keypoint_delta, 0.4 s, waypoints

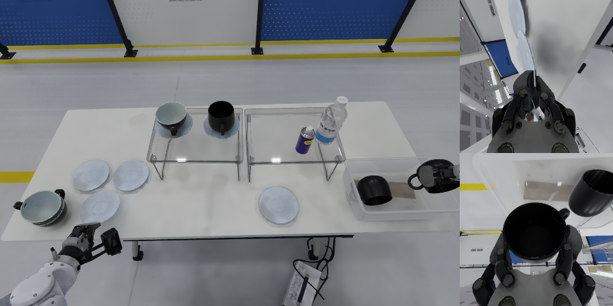R 606 631 343, 0 93 37, -100 0 -1, 98. L -437 715 233, -8 53 85, 4 85 -53, 4. Camera 780, -2 82 57, 100 2 0

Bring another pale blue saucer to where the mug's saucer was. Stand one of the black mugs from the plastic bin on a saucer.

R499497502457499502540498502 L500500500500496502500504497
